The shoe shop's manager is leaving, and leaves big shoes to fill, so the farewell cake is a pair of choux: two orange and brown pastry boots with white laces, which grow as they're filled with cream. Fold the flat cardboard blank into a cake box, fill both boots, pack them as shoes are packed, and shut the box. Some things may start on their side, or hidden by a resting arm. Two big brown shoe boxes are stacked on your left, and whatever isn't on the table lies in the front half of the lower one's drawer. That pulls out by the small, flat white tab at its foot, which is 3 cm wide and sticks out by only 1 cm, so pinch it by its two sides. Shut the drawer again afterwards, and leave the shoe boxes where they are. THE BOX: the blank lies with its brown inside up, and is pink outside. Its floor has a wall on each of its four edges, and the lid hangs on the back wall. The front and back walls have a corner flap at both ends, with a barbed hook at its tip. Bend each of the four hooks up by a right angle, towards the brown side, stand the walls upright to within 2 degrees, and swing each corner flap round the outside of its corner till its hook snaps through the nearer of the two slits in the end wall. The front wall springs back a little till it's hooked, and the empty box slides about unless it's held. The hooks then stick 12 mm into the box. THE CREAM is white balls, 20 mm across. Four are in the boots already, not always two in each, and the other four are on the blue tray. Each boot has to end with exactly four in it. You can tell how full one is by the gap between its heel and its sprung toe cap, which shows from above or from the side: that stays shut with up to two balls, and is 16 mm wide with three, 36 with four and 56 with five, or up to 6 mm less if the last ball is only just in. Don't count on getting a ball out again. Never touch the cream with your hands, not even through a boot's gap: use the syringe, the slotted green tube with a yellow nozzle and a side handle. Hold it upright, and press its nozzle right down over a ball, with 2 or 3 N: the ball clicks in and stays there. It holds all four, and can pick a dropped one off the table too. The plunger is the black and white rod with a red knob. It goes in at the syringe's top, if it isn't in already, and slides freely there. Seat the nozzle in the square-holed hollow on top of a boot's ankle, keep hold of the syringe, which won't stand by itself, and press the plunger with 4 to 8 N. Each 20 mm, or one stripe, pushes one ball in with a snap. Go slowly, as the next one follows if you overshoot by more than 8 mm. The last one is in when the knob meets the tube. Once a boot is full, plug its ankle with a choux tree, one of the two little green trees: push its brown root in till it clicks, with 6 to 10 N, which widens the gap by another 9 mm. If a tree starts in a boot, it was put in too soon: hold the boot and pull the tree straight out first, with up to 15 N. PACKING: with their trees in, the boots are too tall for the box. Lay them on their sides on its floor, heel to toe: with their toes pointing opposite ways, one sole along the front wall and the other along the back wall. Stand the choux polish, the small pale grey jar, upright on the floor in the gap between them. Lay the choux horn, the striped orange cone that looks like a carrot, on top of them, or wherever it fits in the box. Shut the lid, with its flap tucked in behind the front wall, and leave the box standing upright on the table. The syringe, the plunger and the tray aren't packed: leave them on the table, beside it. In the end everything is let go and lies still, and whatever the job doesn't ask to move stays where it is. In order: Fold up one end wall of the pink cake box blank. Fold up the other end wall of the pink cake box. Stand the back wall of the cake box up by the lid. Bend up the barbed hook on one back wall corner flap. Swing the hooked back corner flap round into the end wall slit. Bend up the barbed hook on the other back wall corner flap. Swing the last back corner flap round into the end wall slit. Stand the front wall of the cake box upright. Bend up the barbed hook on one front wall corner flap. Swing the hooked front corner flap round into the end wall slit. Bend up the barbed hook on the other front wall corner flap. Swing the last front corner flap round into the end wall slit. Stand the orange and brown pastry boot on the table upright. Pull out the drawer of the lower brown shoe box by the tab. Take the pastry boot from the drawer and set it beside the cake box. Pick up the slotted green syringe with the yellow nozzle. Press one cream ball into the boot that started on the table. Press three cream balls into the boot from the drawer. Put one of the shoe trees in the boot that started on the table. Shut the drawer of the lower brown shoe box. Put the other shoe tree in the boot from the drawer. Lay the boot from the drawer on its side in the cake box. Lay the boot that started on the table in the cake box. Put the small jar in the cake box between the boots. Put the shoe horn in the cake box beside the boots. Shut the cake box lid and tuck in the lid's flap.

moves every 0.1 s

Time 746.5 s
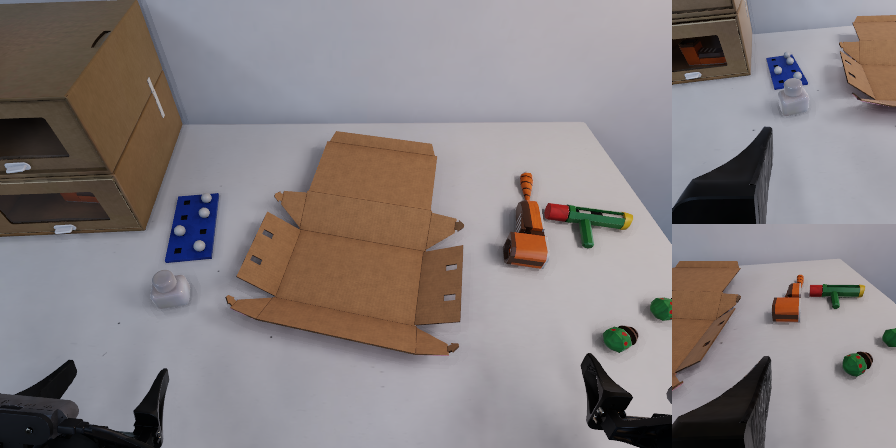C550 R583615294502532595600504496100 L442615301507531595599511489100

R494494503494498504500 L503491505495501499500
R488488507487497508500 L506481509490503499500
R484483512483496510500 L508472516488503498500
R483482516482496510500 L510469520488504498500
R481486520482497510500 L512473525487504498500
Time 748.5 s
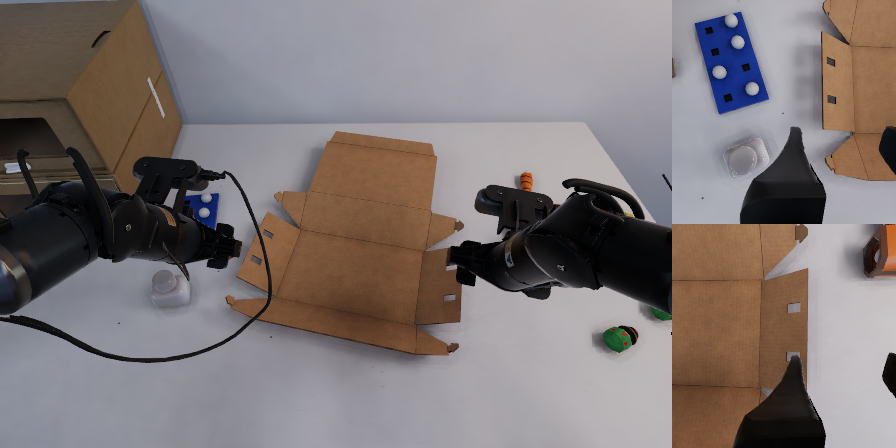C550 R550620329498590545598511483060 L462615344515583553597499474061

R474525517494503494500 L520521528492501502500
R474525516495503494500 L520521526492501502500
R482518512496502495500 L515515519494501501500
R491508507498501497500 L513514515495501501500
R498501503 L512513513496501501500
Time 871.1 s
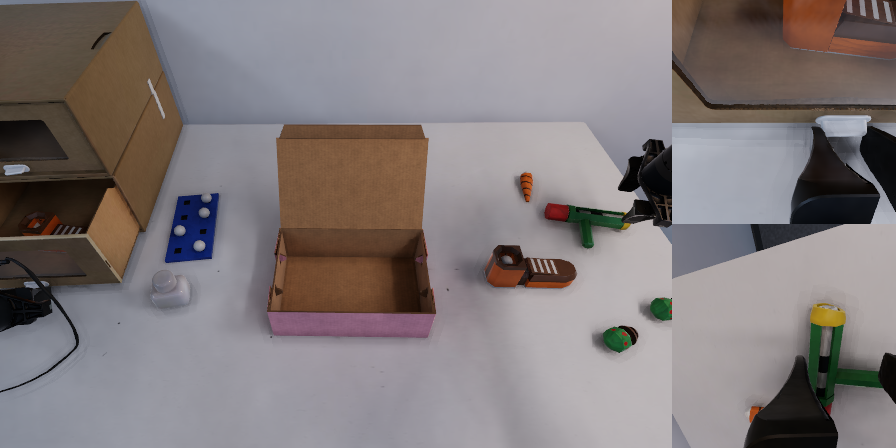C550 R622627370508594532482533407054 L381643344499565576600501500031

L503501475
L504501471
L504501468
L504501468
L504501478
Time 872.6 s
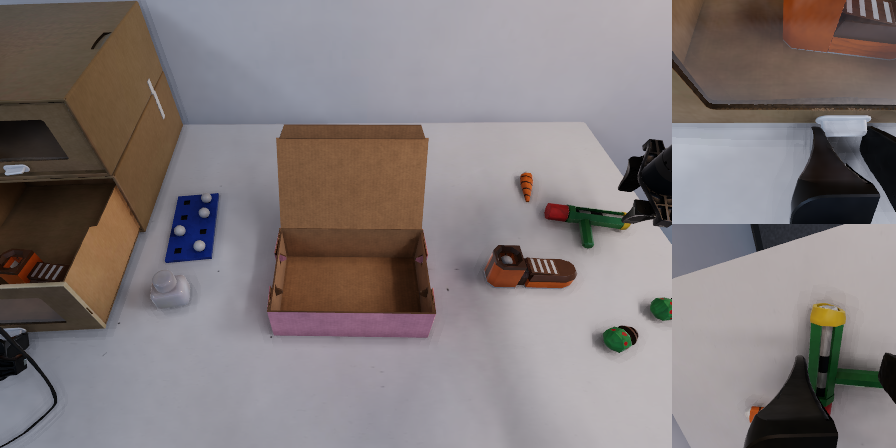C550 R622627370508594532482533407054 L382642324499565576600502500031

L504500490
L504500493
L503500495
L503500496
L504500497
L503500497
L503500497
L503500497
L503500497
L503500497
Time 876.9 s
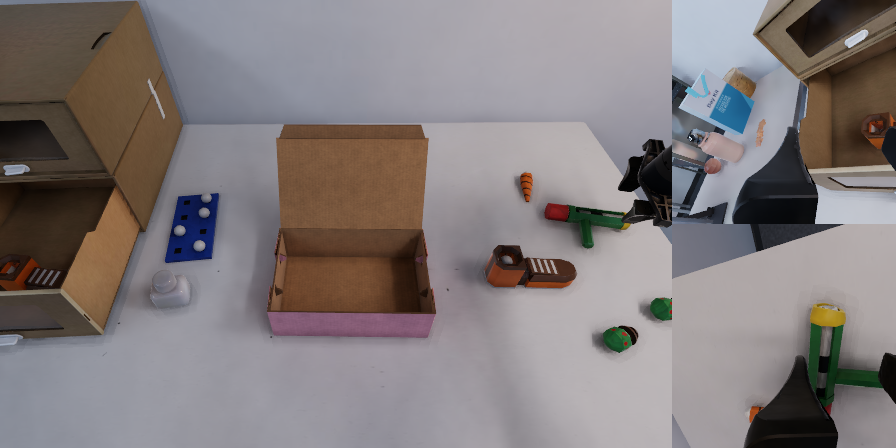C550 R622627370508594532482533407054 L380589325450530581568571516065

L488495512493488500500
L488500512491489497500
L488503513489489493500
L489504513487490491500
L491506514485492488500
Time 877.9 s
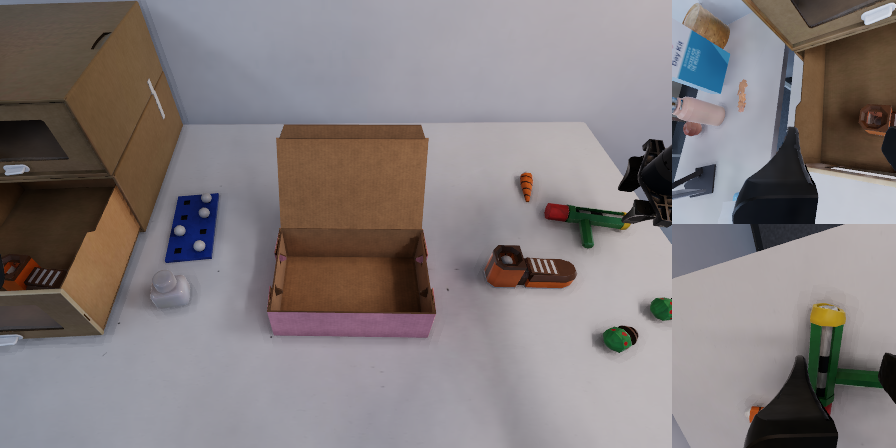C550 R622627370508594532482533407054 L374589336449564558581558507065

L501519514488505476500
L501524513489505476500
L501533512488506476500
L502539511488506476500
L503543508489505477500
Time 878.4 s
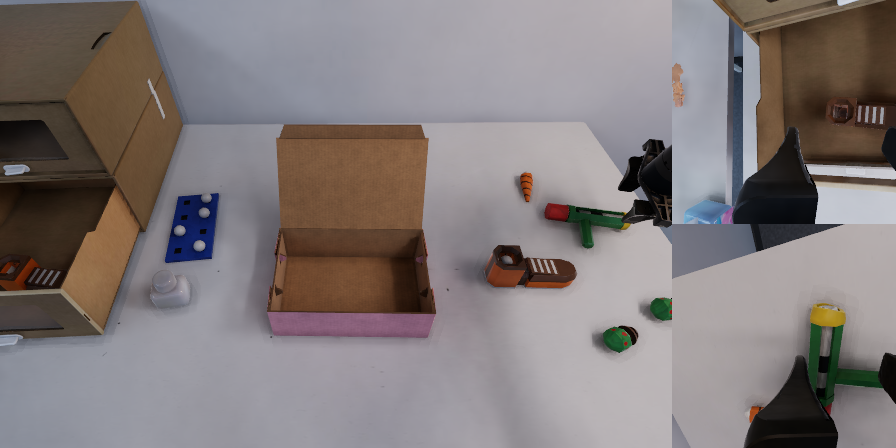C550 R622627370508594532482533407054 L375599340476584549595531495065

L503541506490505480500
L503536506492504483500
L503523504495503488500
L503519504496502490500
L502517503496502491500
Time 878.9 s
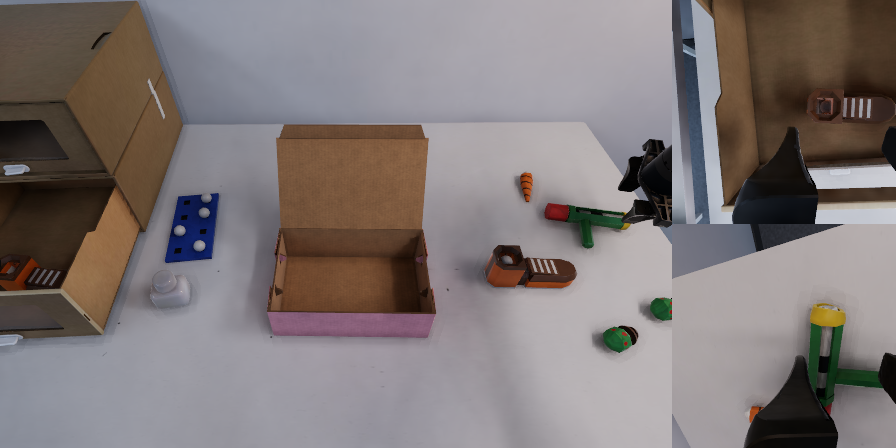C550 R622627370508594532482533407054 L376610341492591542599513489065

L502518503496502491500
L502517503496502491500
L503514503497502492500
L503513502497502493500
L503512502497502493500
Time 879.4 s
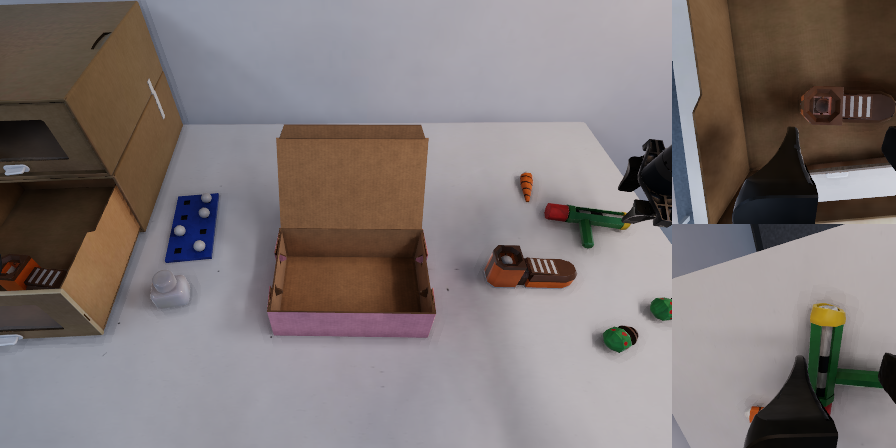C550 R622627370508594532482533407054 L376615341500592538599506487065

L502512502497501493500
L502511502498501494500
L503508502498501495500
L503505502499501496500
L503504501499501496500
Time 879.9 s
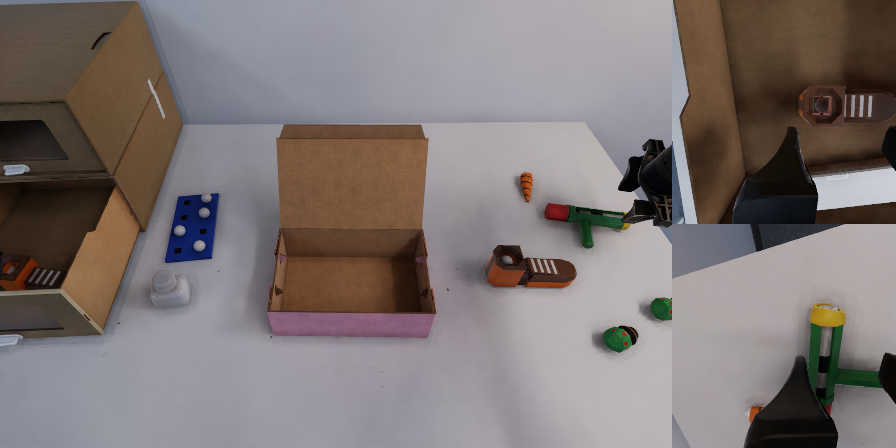C550 R622627370508594532482533407054 L376617341503593537599503486065

L503503501499501496500
L502503501499501496500
L502503501499500497500
L502503501499500497500
L503503501499500497500
L503503501499501497500
L503503501499501497500
L503503501499501497500
L503503501499500497500
L503503501499500497500
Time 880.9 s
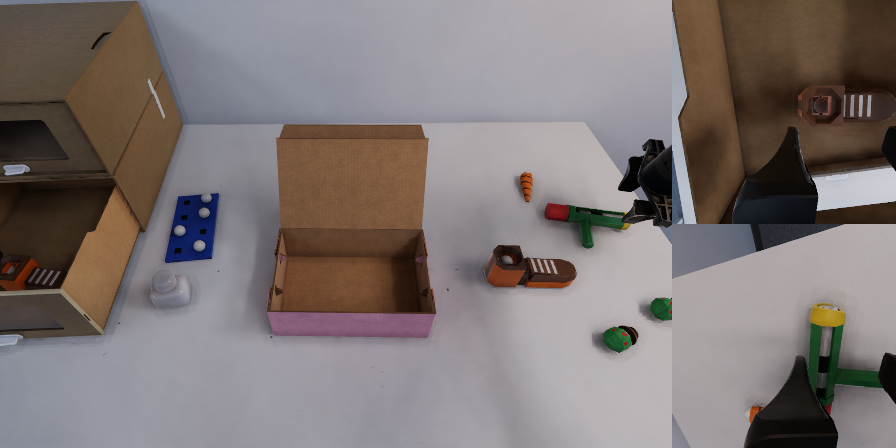C550 R622627370508594532482533407054 L377617341503593536599502486065

L502503501
L502503502
L502502502
L502502501
L502502501
L502512505
L502522508
L501529511499501497500
L502531511
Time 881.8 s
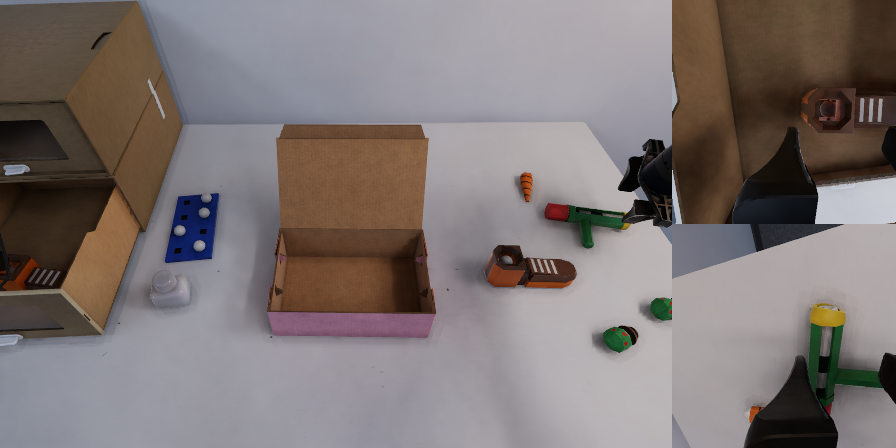C550 R622627370508594532482533407054 L376623343504593536599501487065

L503525509
L504521508
L503518507
L504517507
L504516506
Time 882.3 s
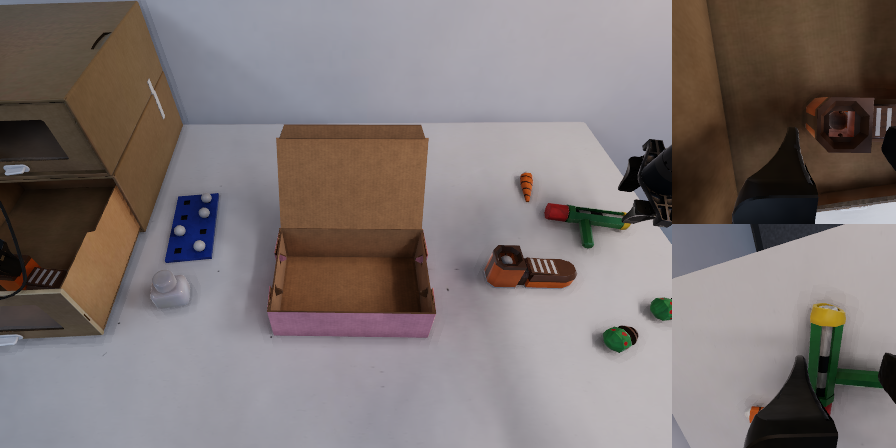C550 R622627370508594532482533407054 L375629345505593536599500486065

L504512505
L504512504
L504513504
L505514505
L505513504
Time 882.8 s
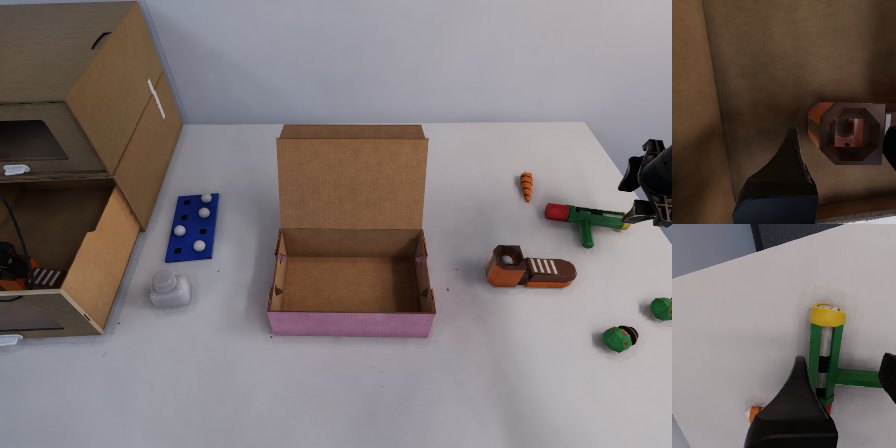C550 R622627370508594532482533407054 L375632346505593536599500486065

L505510503
L504507502
L504506502
L504506502
L504506502
L504505502
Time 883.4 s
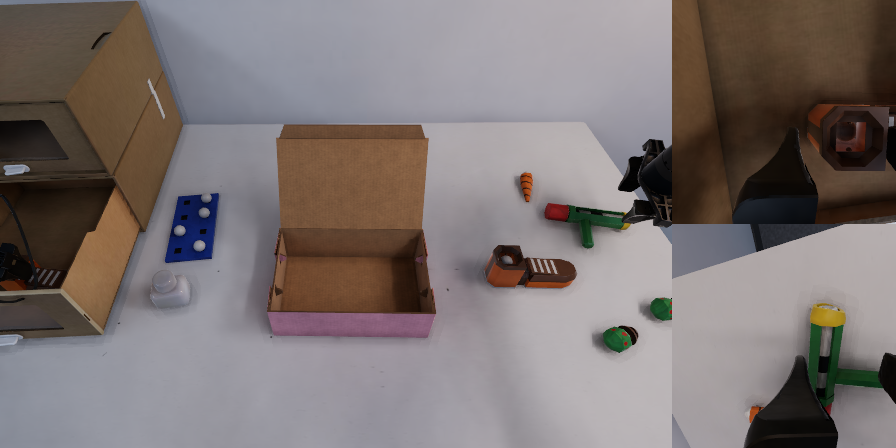C550 R622627370508594532482533407054 L376634346505593536599500486065

L504504502
L502502501
L502501501
L501501500
hold
L501501500
L501501500
L501501500
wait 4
R501512503 L501501500500501500466
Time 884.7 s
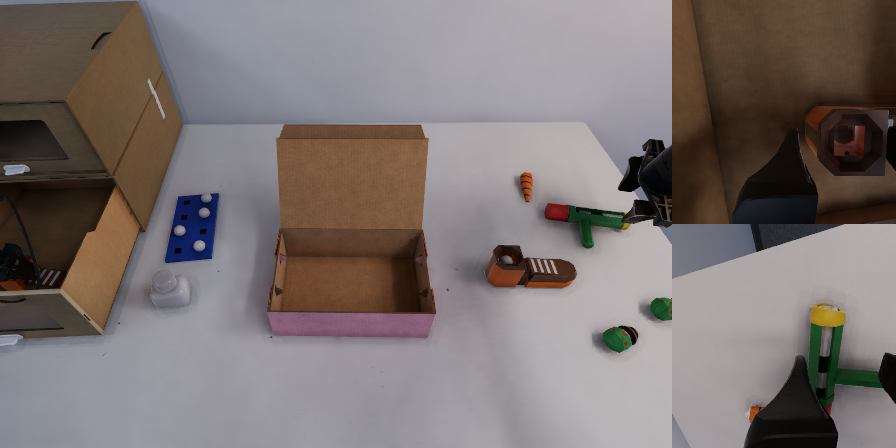C550 R623627370508594532482533407054 L376634347506593535599499486058

R502525506 L501501500500500500466
R503534509500501500500 L501486500500500500480
R502539509 L501471499500500500488
R500534508 L502458498501501501488
R499527507 L503448497503500503488
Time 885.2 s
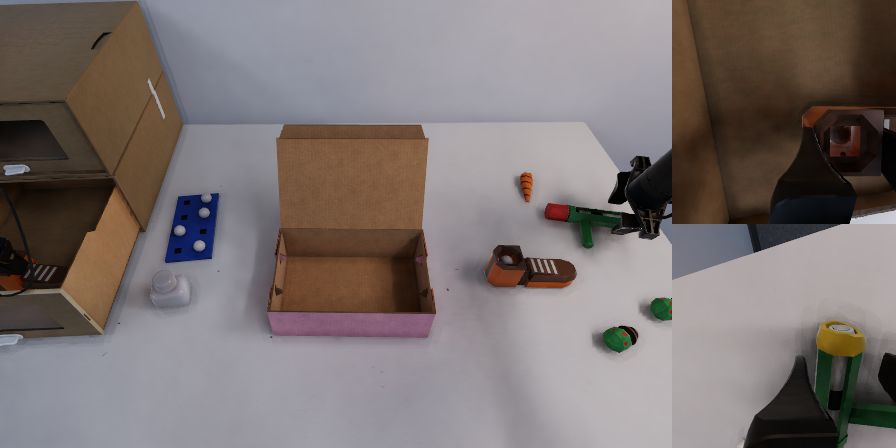C550 R624638373509594532481533407054 L378629346509594534599497484044

R498518505 L502454498504500505490
R497510504 L505454495507500507490
R497506503 L509453493509501509490
R496504502 L513449491511501510490
R497504502 L509460495509501508490
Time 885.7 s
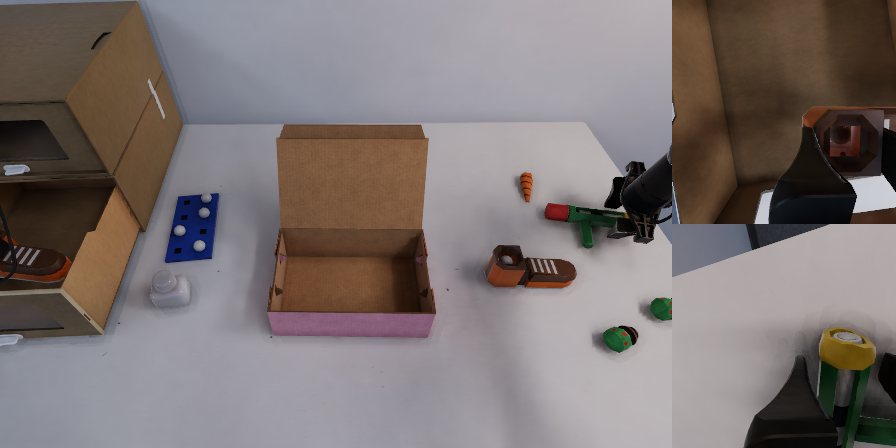C550 R625641373509595531481533407054 L382614343502591541598505483044

R497504502 L509460496509501508490
R497503502 L511458495510501509490
R497504502 L514452493512501510490
R497504502 L510460496511501508490
R497504502 L510459496511501508490
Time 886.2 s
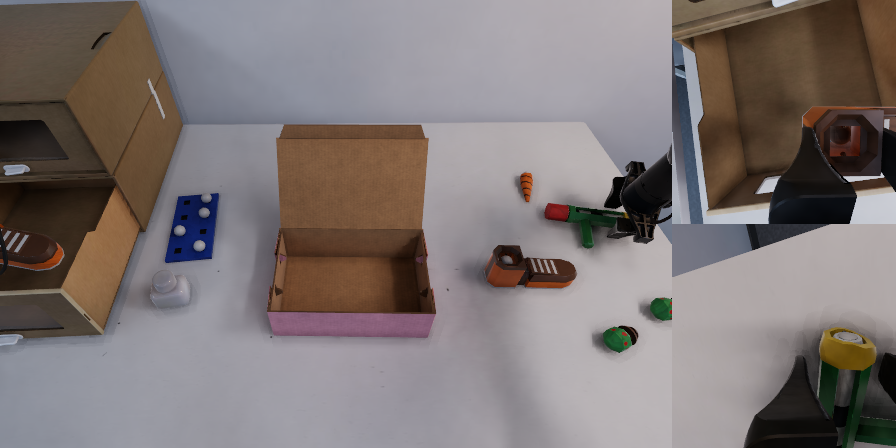C550 R625641373509595531481533407054 L386601340496586550597515481044

R497503502 L511457494511501509490
R497503502 L514451492512501510490
R497503501 L510459495511501508490
R497503501 L510459495511501509490
R497503501 L512457494511501509490
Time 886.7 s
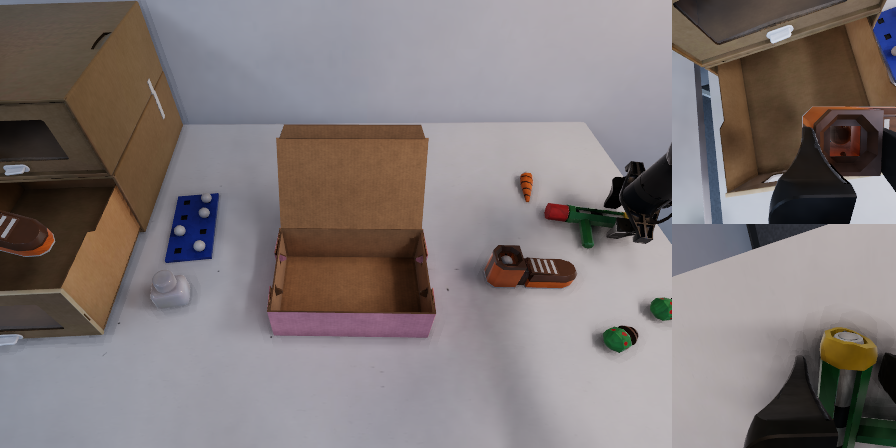C550 R625641373509594532482533407054 L391588338490580559595526481044

R497503502 L515451492513501510490
R497503501 L511459494511500508490
R497503501 L512460494511500508490
R498503500 L515458493511501508490
R498503500 L518454491512501509490
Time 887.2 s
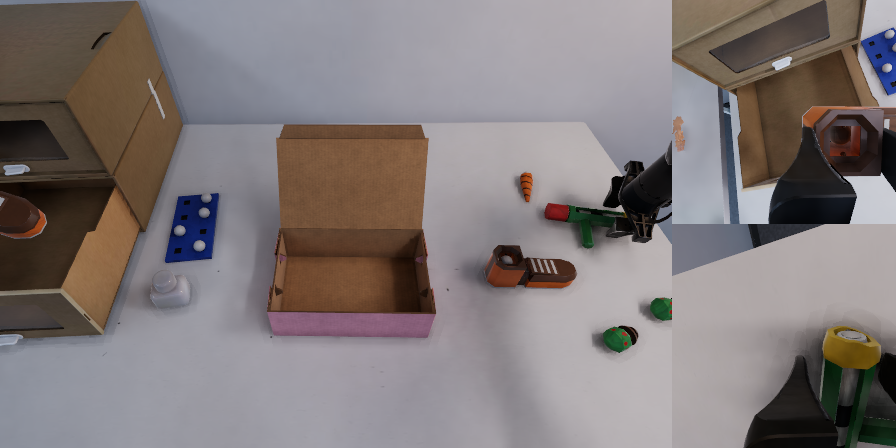C550 R624641374509594532482533407054 L397575335485572568591537481044

R498503499 L524455489513501508490
R498503500 L529458488513502506490
R498503500 L525466489511501505490
R498503500 L528475489510502503490
R498503500 L534482488509503501490
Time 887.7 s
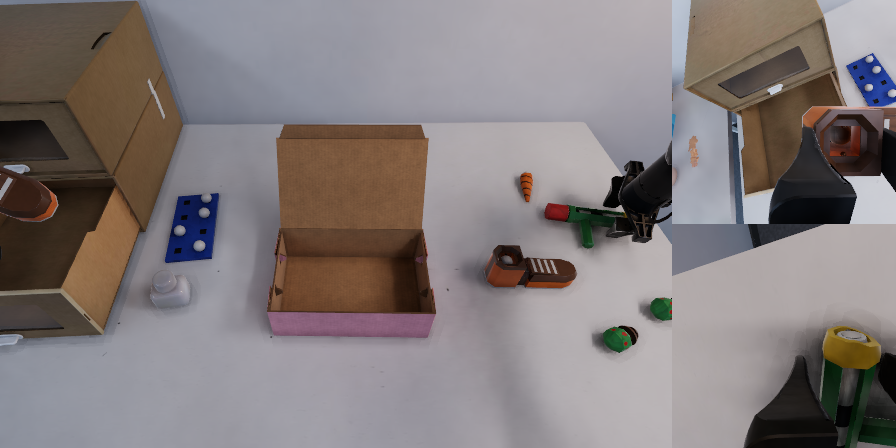C550 R624641374509594532482533407054 L409565331486564576588543480044

R498503500 L531484489509502501490
R498503499 L532485490509503500490
R498503499 L534485490510504499490
R498502499 L532486490509505499490
R499503499 L534486489510506498490
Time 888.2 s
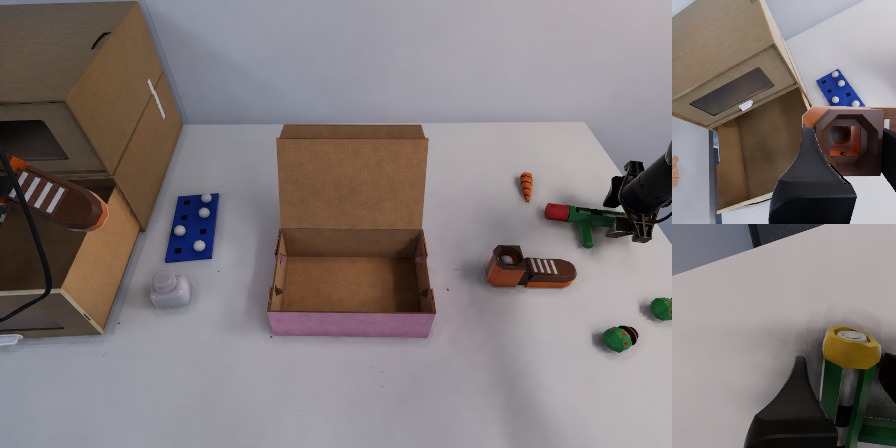C550 R624641374509594532482533407054 L425564326496560580587541474044

R499503499 L536486489510507497490
R499502499 L533486490509507497490
R499502499 L533486490509508496490
R499503499 L535486490509510495490
R499503499 L533486490509509495490
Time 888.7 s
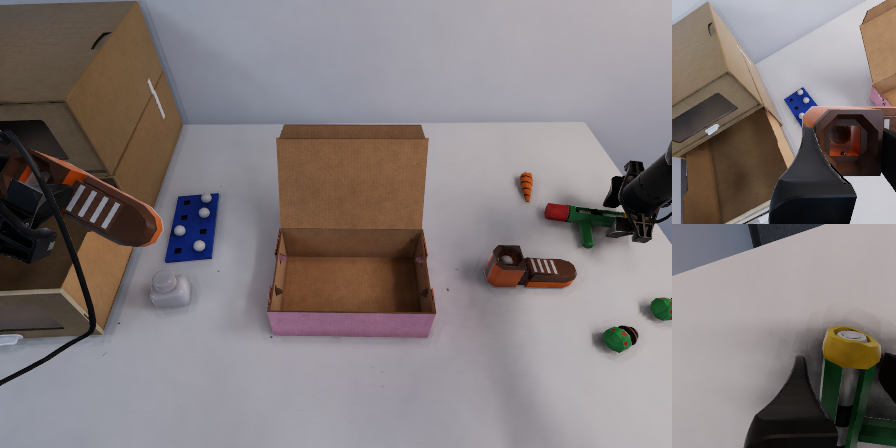C550 R624641374509594532482533407054 L442563321512556582585538462044

R498502499 L535486490508510494490
R498503499 L537485490508511493490
R499503499 L533486491507510494490
R499502499 L533486490507511493490
R499502499 L535486490506512493490
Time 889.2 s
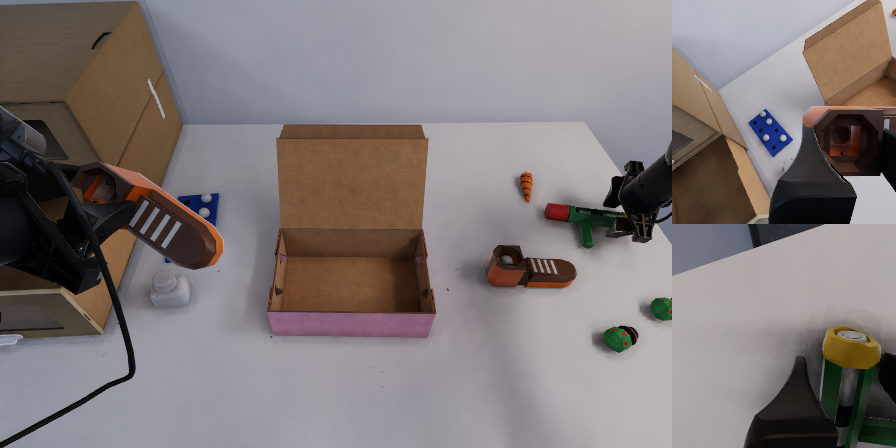C550 R624641374509594532482533407054 L459563315532553579578532447044

R499503499 L533486491506511493490
R499503499 L534485491505512492490
R498502499 L536485491504512492490
R498502499 L533485492503511492490
R499503499 L535486491502511492490
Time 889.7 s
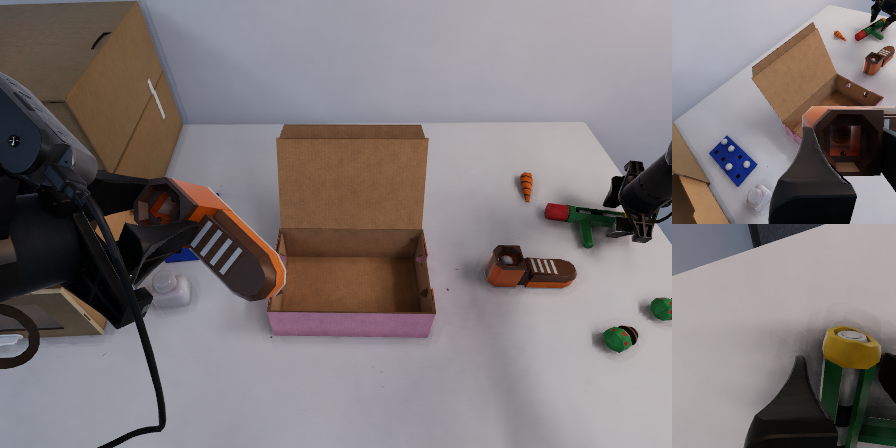C550 R624641374509594532482533407054 L475562308551551570568526431044

R499503499 L537486492501511492490
R499502499 L535486494501510492490
R499502499 L536485495501509492490
R498503499 L538483495501509492490
R499503499 L535483496501508493490
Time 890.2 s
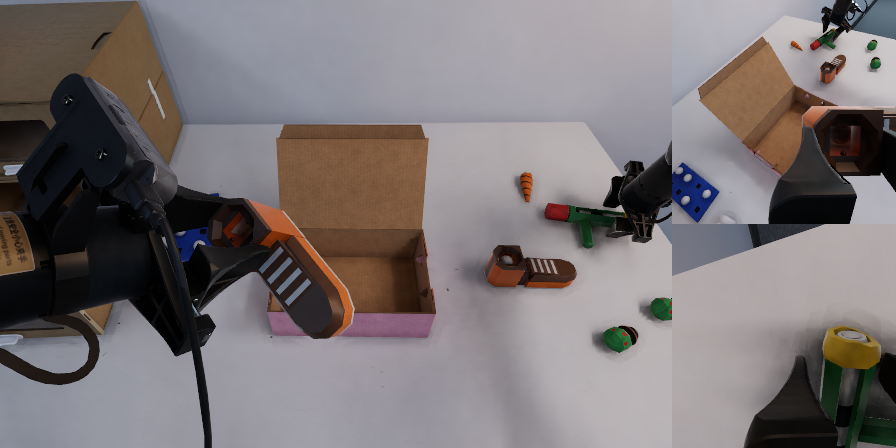C550 R624641374509594532482533407054 L490562302565552556556518419044

R499502499 L535489497499507495490
R499502499 L537495497498506496490
R498503499 L530495499499504496490
R498503499 L527502501499503498490
R499502499 L526510503498503501490
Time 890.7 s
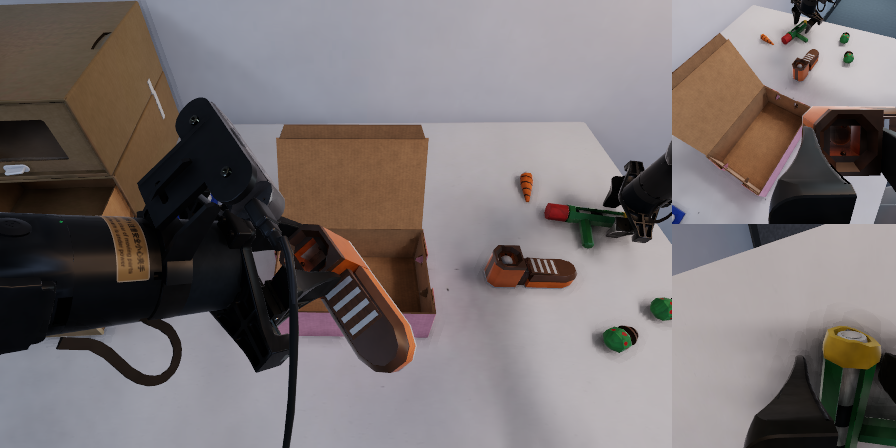C550 R624641374509594532482533407054 L503569299568558545547512413044

R499502499 L524511503498502501490
R499503499 L522517504497501503490
R499503499 L520522505497501504490
R499502499 L520527506496501505490
R499502499 L515517506498500503490
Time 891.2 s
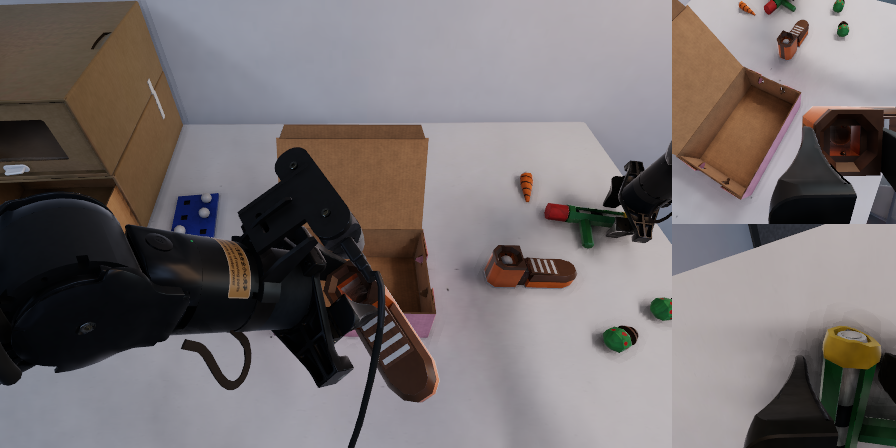C550 R624641374509594532482533407054 L511582298562570536542509410044

R499503499 L515517505498500503490
R498503499 L517520506498501504490
R499502499 L519527506496501505490
R499502499 L515518506498501503490
R499503499 L516518505498501503490
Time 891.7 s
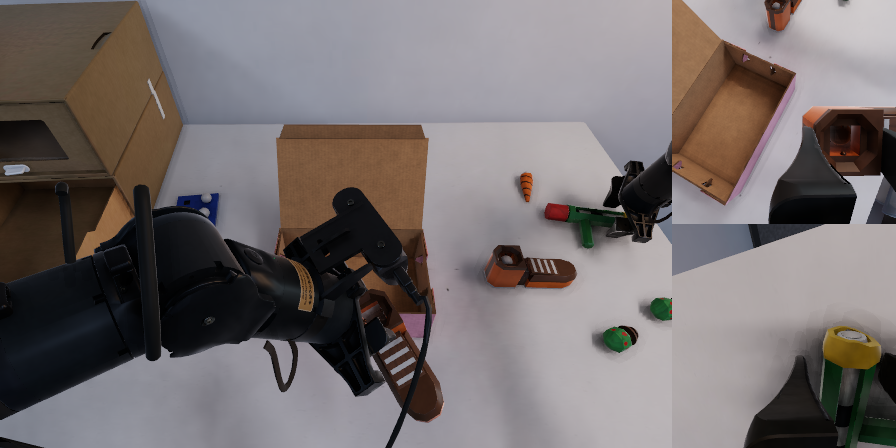C550 R624641374509594532482533407054 L516596298554579529539506408044

R499503499 L518521505497501504490
R498503499 L521527505496502505490
R499503499 L518516505498501502490
R499503499 L519515505498501502490
R499503499 L521517506498501503490
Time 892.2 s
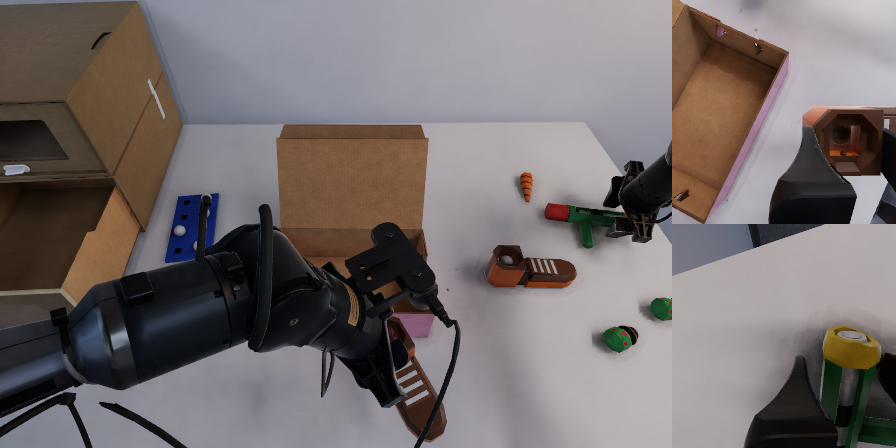C550 R624641374509594532482533407054 L520610298545587520536503407044

R499502499 L524523506497502504490
R498502499 L519515505498501502490
R499502499 L518516505497501503490
R499502499 L520520506497501504490
R499502499 L521524505496502505490
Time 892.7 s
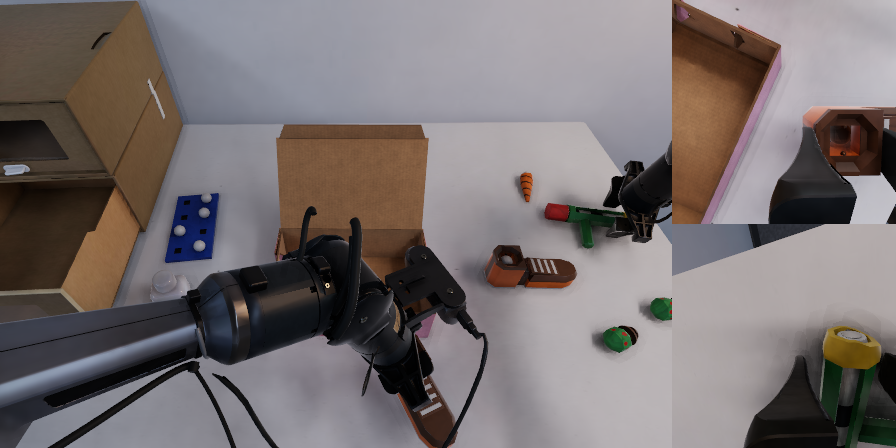C550 R624641374509594532482533407054 L526624299536592513535500406044

R499502499 L515516503497501503490
R499502499 L510513503
R499502499 L507511503
R499502499 L507511504502500497490
R499502499 L506508504502500497490
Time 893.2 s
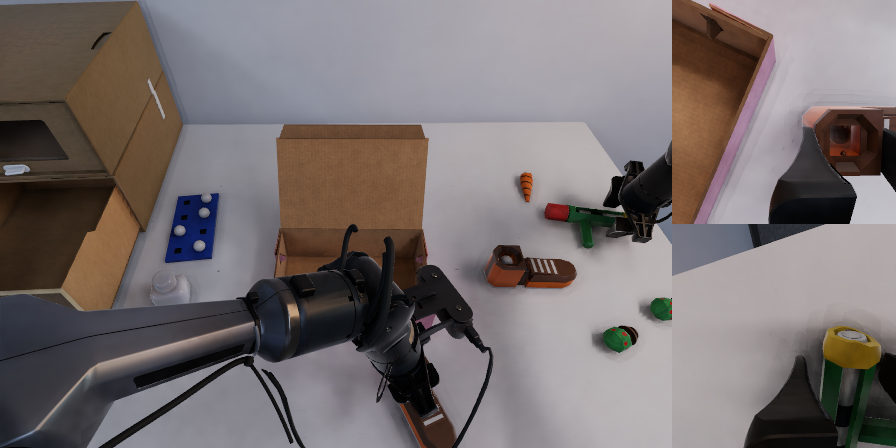C550 R624641374509594532482533408054 L528633299532594509534498406044

R499502500 L505507503502500497490
R499502500 L505505504502500497490
R499502500 L505504504502500497490
R499502500 L505501504502500497490
R499502500 L504500504502499497490
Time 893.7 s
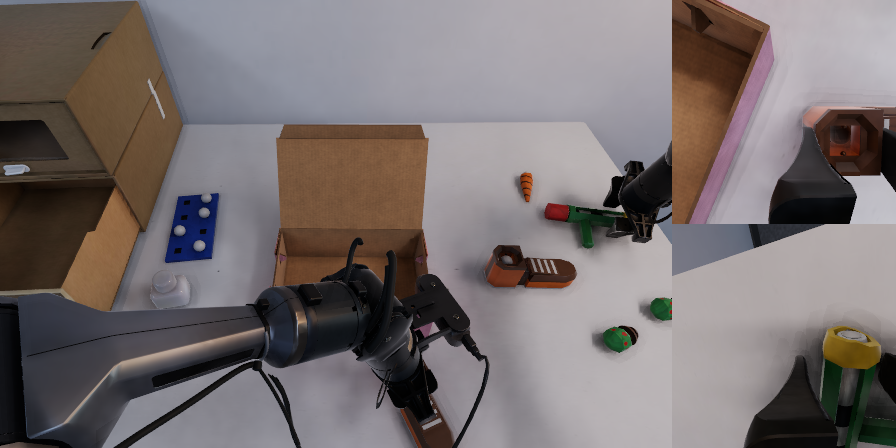C550 R624641374509594532482534408054 L529637299533594510533498406044

R499502500 L504502503
L503505503
L502507502
L501506501
L500506501
